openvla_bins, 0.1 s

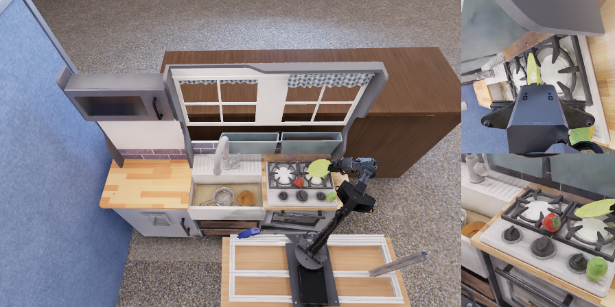R 417 61 1089, -64 14 76, 66 61 45, 2. Camera 1057, -3 -54 -84

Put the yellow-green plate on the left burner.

119 126 128 130 126 124 0
